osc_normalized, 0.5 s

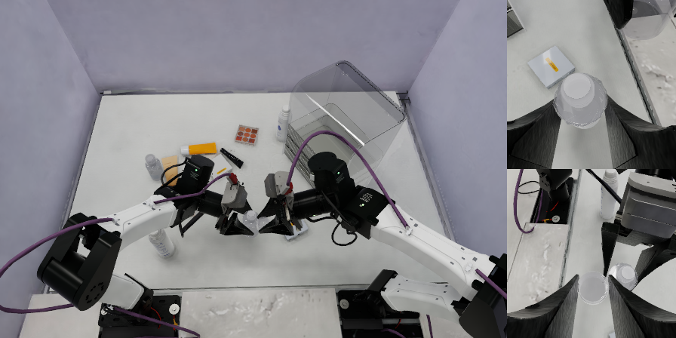R 146 -7 226, -9 93 -35, 100 8 -4, 31. L 185 15 128, -23 -93 -28, -97 22 6, 45. Camera -154 24 951, 52 -2 -85, -2 -100 1

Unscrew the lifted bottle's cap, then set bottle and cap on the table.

[-0.029, 0.094, -0.360, -0.013, -0.019, -0.331, 1.00, 0.232, -0.009, -0.091, 0.009, -0.014, 0.038, 1.00]
